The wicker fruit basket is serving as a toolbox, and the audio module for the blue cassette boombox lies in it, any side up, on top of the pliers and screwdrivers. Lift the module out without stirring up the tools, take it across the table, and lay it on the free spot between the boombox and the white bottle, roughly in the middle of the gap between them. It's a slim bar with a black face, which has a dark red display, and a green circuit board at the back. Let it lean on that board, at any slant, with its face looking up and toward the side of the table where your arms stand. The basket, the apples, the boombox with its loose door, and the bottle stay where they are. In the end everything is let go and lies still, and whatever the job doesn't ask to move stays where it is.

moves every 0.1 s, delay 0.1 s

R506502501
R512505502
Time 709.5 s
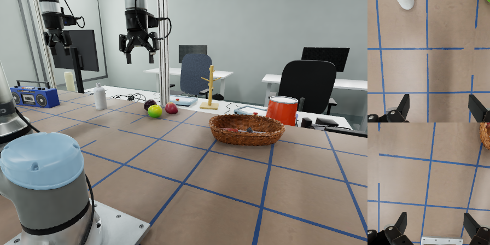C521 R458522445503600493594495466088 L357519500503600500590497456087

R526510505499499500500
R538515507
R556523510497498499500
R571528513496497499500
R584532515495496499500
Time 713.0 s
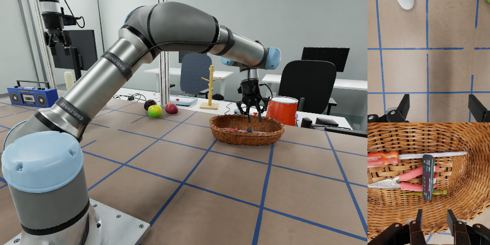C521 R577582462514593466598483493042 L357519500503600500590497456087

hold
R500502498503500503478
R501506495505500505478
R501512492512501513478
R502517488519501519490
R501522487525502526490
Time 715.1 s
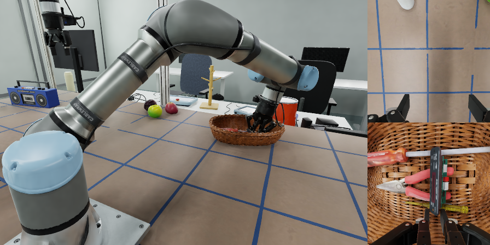C521 R576599457476597502597525492020 L357519500503600500590497456087

hold
R500499500500500499481
R500499500500500499481
R500499500500500499481
hold
R500498501500500500491
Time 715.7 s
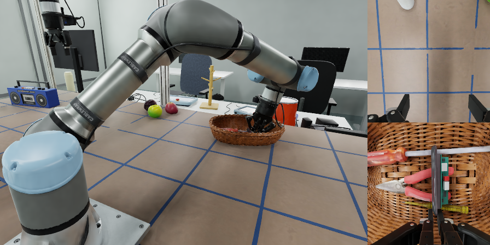C521 R576599457476597502597524492009 L357519500503600500590497456087

hold
hold
hold
hold
hold
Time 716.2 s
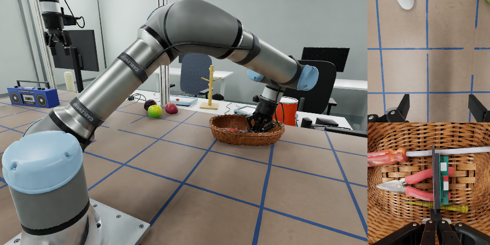C521 R576599457476597502597524491003 L357519500503600500590497456087

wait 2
R500499499
R500496499
R500488499
R500480499
R501465499
R501452500
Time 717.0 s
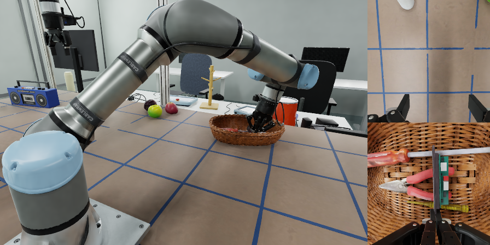C521 R575597457475597502597525491003 L357519500503600500590497456087

R501443500
R501437500
R501444499
R501453499
R501467499
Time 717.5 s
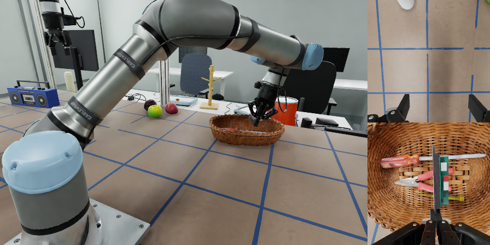C521 R575582457475597502597525492003 L357519500503600500590497456087

R501479499
R501488499
R501493499
R501495499
R501496499
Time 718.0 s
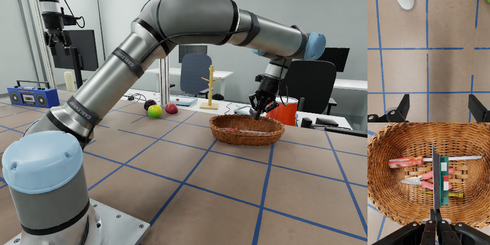C521 R575576457475597502597525492003 L357519500503600500590497456087

R501498499
hold
hold
hold
hold
